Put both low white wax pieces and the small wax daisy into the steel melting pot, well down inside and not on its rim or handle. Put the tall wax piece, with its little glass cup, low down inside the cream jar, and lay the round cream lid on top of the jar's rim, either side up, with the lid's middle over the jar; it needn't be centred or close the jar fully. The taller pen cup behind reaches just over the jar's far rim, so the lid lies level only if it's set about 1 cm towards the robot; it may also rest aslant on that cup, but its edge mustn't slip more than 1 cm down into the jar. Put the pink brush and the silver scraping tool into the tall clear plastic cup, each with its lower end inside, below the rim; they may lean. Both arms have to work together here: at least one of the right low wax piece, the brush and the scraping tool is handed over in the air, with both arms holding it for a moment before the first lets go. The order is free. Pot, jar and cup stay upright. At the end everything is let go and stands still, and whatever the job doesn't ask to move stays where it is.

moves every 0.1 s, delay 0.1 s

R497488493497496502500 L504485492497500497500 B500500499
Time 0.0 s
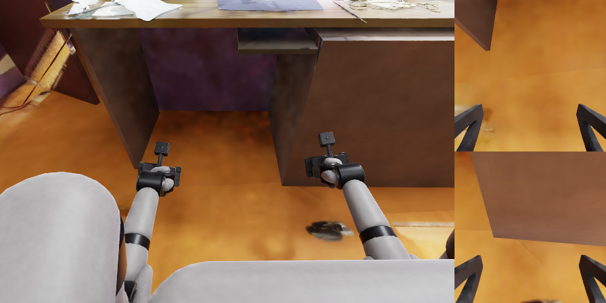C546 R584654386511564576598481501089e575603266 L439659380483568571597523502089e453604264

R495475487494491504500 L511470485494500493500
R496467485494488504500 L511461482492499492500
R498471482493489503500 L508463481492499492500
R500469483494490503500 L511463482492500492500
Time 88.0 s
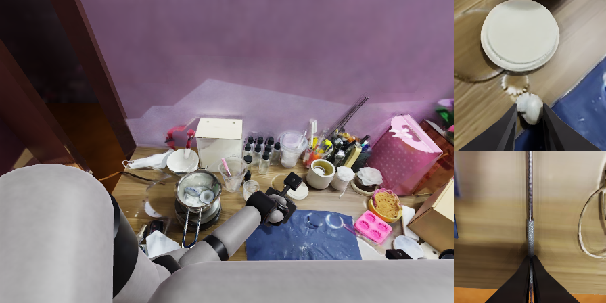C546 R606672276500600491600500501003e601588214 L548671351548575546570500428024e472603271

L500499500500500500477
hold
hold
hold
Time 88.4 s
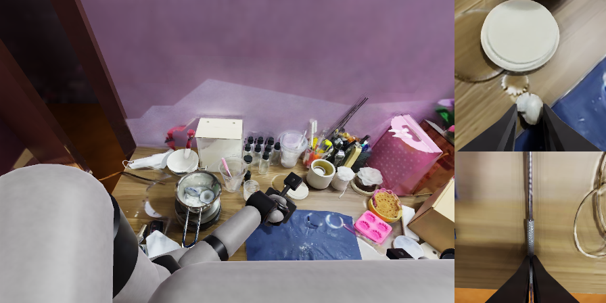C546 R607672276501600492600499501003e601588214 L548671351548575546570500428024e472603271

hold
R500492500 L500493500
R500484500 L500487500
R497472512501499502498 L496479498
R493465523502499503498 L491478492
R489472533508497505498 L481478490500501502490
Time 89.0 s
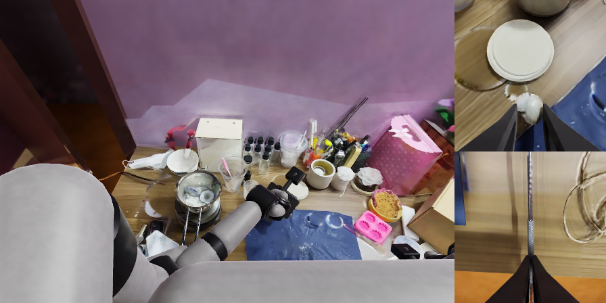C546 R605663278498600491600502502003e602587214 L548663351549574546569499428024e469603271

R492480540513494504498 L475479492499501503490
R492490528510494504498 L476486494499501503490
R490493524510494505498 L475484497499502503490
R488493529512493506498 L471481497498503504490
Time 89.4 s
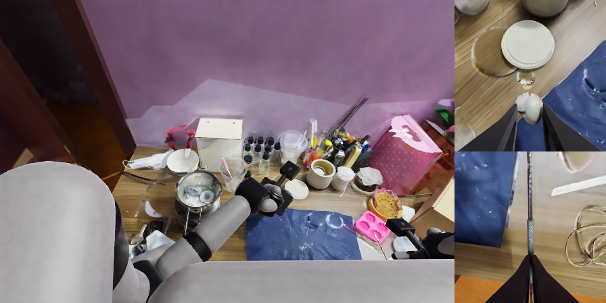C546 R602656292491599507599508510003e607583218 L541655349549575544568499426024e460602269

R491493524509494504498 L475484499499502503490
R491493523509495504498 L474484500499502503490
R489492529512494505498 L472482496497503503490
R491493525511495504498 L475486497498502503490
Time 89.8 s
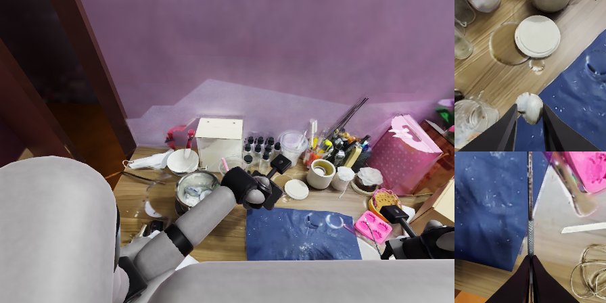C546 R597653304483596522597513519003e609580219 L532647347548578540564499423024e452599270

R491494524510495504498e499502502 L473484502500501503490
R489493528512494505498e499504503 L472483497498503503490
R489494524510495505498 L474487497498502503490
R488491526511495505498 L472486500499502504490
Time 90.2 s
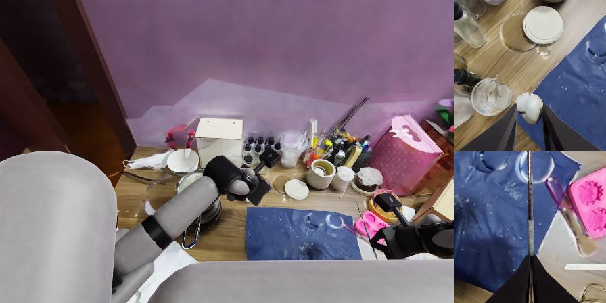C546 R594651313476591533595515528003e610580220 L522640348547580539563501422023e444595270

R484492527512494506498 L471484496497503503490
R488494522510495505498 L473488498498502503490
R488494520510495504498e496507502 L470488501499502504490
R483492523512494505498e495509502 L469488496497503503490
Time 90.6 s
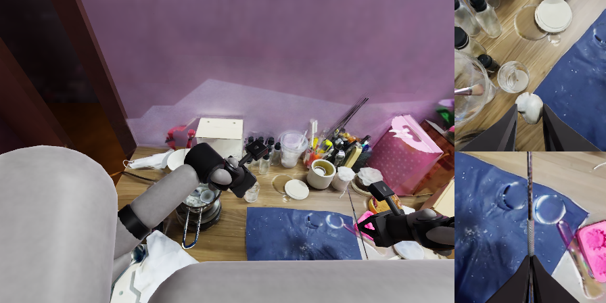C546 R588648321467584544591516538003e610580221 L513635347546582535559501420023e436589271

R484492519510496506498 L471492497498502504490
R482491518510495505498 L469491499499502504490
R476491519513494506498 L468491495497504503490
R480494514510495505498 L470494498498503504490
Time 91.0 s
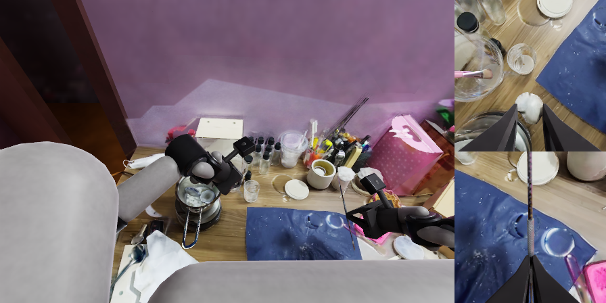C546 R579645329456572553586517549003e609582222 L502632345544585529556499417023e428582270

R480493512510496505498 L469494500499502504490
R474490516513495506498e494509502 L468494497499504503490
R477493511509496505498 L470496498499503503490
R478491512510496505498 L468498499499502504490
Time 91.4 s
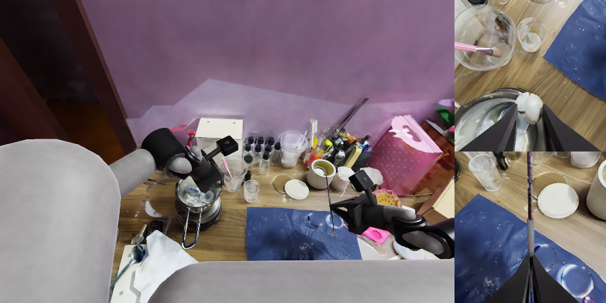C546 R569643332447562558581516556003e608584223 L489630345540588526553501415023e420572268

R473488516513494506498 L468499497498504503490e482466495
R477492512510495506498 L471499499498503503490e485468497
R480493513510496505498 L473507500499501503490
R474490516513495506498 L480516497499502502490
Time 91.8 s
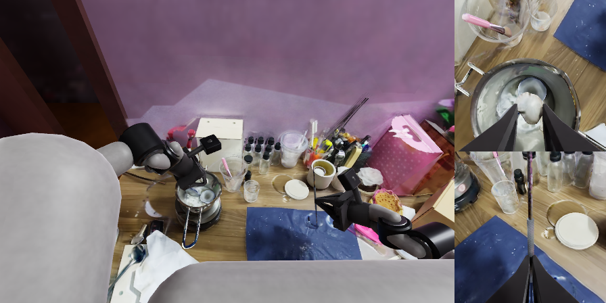C546 R560639338439548563576512564003e606587225 L480629346539589524549502413023e415564267

R476492511510495505498 L485517495498502501490
R481492513510496504498 L489519496
R479491514511496505498 L496518498
R476491512510495506498 L498520497
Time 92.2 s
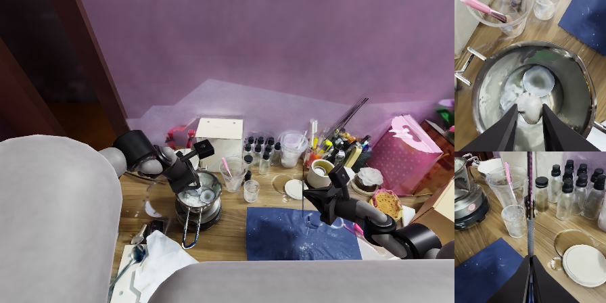C546 R549637342431534564570508571003e604591228 L475635345538590523548502412023e414563266

R488494508506497503498 L501513496
R491494508506498502498 L503509498
R488495507506498502498 L502509499
R487497506505498503498 L502511498
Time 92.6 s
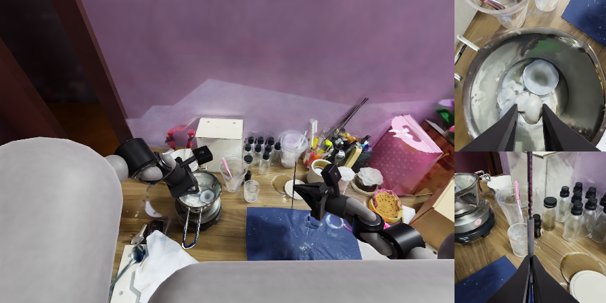C546 R544635344428526564567504574003e601594231 L475639345538590523548501412023e415565265

R490496506504498503498 L503509497
R492496505504498502498 L502508498
R492496504503498502498 L502508498
R492497504503499502498 L502507498
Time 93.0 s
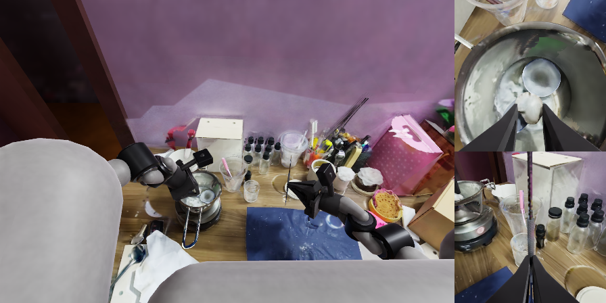C546 R541634346425521563565502576003e599596233 L475642345538590522548501413023e415567265

R491497504503499502498 L502507497
R492498503503499502498 L502506498
R496498502 L501505497
R498499502 L502503498
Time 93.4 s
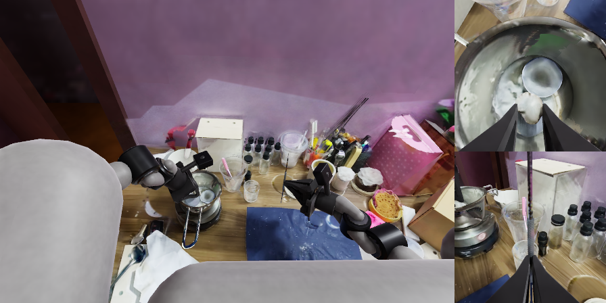C546 R539633347424518563564501577003e597597233 L475643345538590522548501412023e416567265

R498500501 L502502498
R498500501 L501502498
R498500500 L501502498
R498500500 L501502499
hold
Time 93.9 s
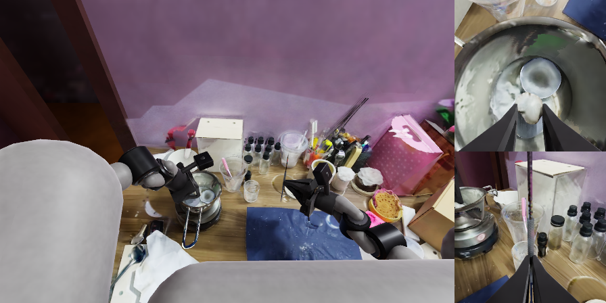C546 R539633347424518563564501577003e597597234 L475644344539590522548501412023e416568265

hold
hold
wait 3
L500499500500500501514
L500499500500500501514
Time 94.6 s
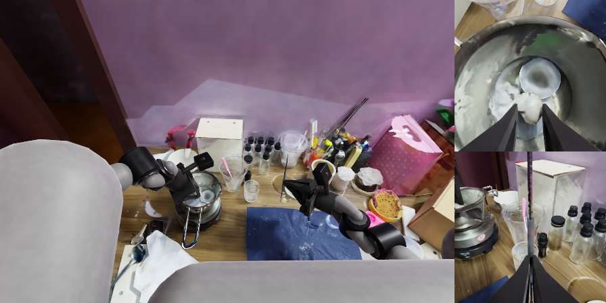C546 R539633347424517563564501577003e597597234 L475644344539590522548501412023e416568265

L500499500500500500513
hold
L498499501
hold
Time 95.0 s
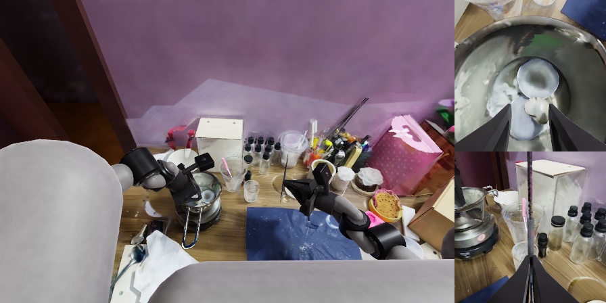C546 R539633347424517563564501577003e597598234 L476644344539590522548501412035e416567265

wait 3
L502476500
L503453500500499499500
L520448502504499493500
L533460503508497489500
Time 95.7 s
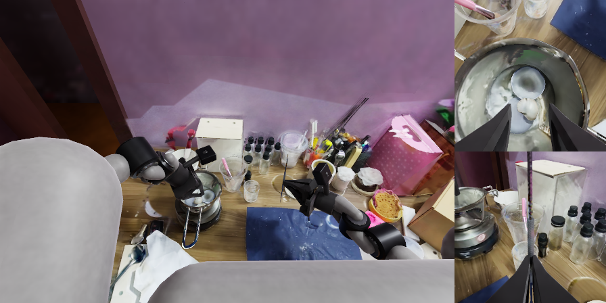C546 R539633347424517563564501577003e597598234 L480630345543587524548500412035e414565265

L541481495506497487500
L539491493504498487500
L537488500506497488500e505512499
L540485500507497487500e506511501
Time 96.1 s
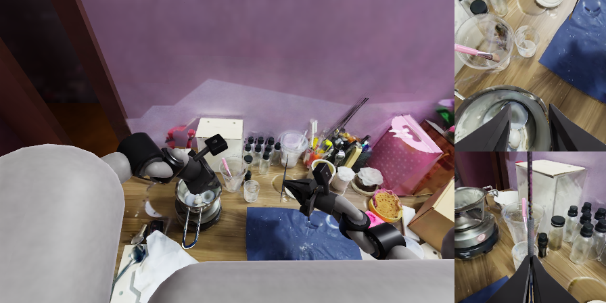C546 R539633347424517563564501577003e597598234 L494625343555577531552497414035e415568264

L540486498506498487500
L539485500506498487500
L540488497505498487500
L541488496506498487500
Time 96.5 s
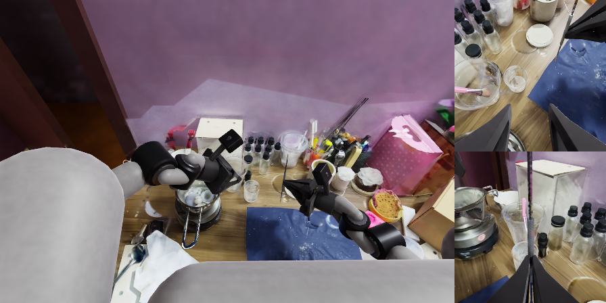C546 R539633347424517563564501577003e597598234 L508620342566565538553495415035e419575264

L540486497506498487500e513516500
L539490500505498488500e515516504
L537494505505497490500
L532495508505497492500
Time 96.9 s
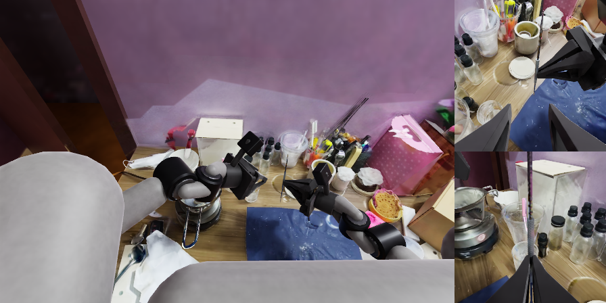C546 R539633347424517563564501577003e597598234 L523617342575551543553493416035e425582264

L530499509503498494500
L523507511501498497500
L519507511e517508512
L512501507e509502509
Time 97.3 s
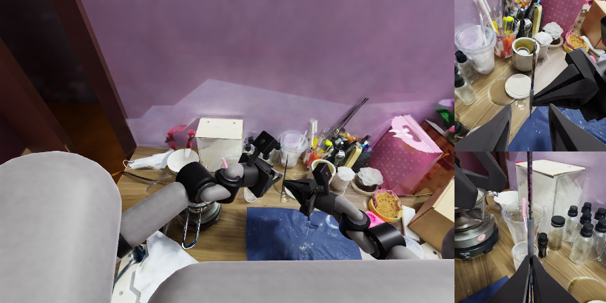C546 R539633347424517563564501577003e597598234 L533620344577546544554490416035e432589266

L509499508
L509501509
L509503508
L509501505
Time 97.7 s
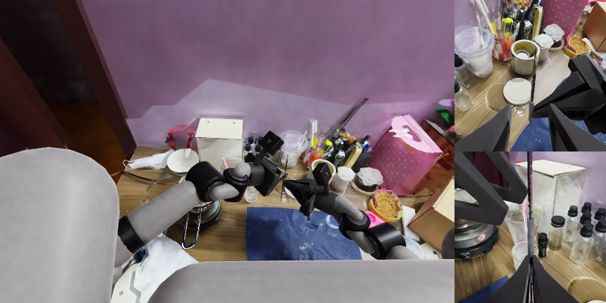C546 R539633347424517563564501577003e597598234 L536621347577546545554491417035e435590269

L508500505
L508501505
L507502504
L507501504
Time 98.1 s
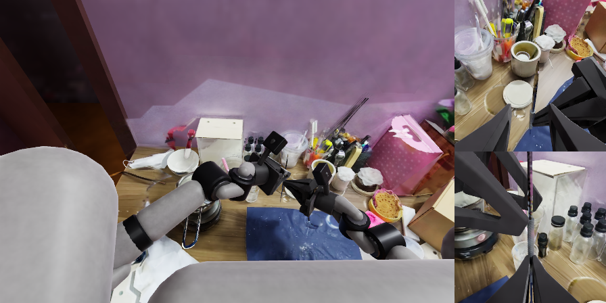C546 R539633347424517563564501577003e597598234 L539622348576546545555491417035e438591270

L505499503
L503498502
L502498500
L502499500
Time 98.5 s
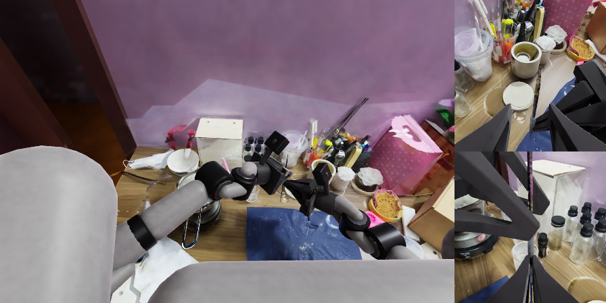C546 R539633347424517563564501577003e597598234 L540623349576546545555491417035e439592270

L501499500
L501499501
L500499501501500500465
L500499500501500500465
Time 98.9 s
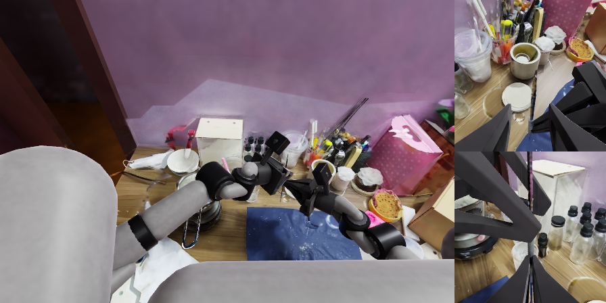C546 R539633347424517563564501577003e597598234 L540622349577545546555491417022e439592271

L500500500500500500478
hold
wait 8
R500499500500500499540
R500499500500500499540
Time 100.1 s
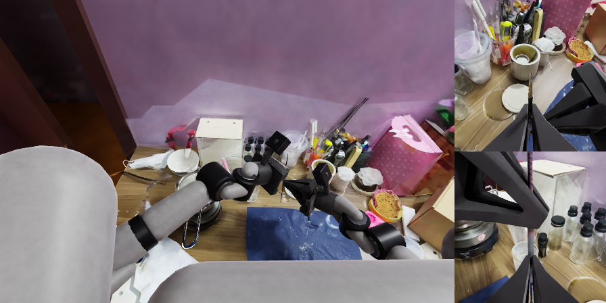C546 R539633347424517563564501577011e597598234 L540623349577545546555492417004e439592271

R500500500500500500540
R500499500500500500540 L501497499
R500500500500500500540 L501497499
R500500500500500500531
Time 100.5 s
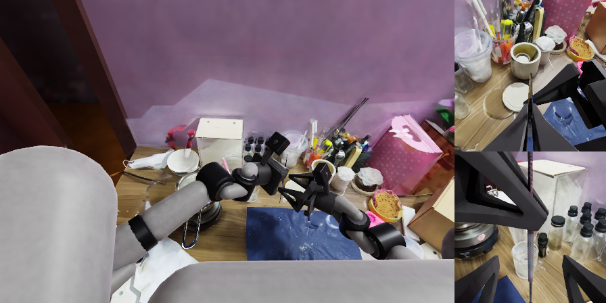C546 R539633347424517563564501577075e597598234 L540623349577545546555491417004e439592271

R500500500500500500514
R500500500500500500505
hold
hold
